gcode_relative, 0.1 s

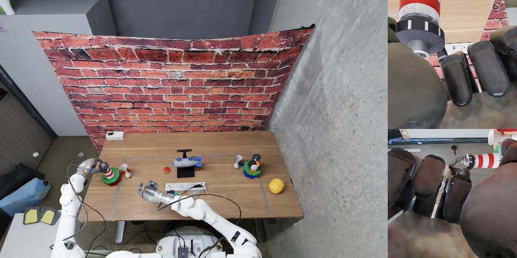R 431 228 266, 92 27 -29, 10 -86 -50, 49, tips -71 -134 230, -66 -195 230, -30 -140 134, -6 -137 140, 10 -146 127. L 590 560 193, 19 -29 -94, 80 60 -2, 58, tips -66 138 220, -68 212 220, -28 154 120, -7 157 116, 12 162 110. Camera -71 -41 1339, 65 0 -76, -2 -100 -1

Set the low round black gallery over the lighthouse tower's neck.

T1 G91 G1 X0.0 Y0.0 Z0.0 A0.0 B0.0 C0.0 S50.8
T2 G91 G1 X0.0 Y0.3 Z-0.9 A0.1 B0.0 C0.4 S13.7
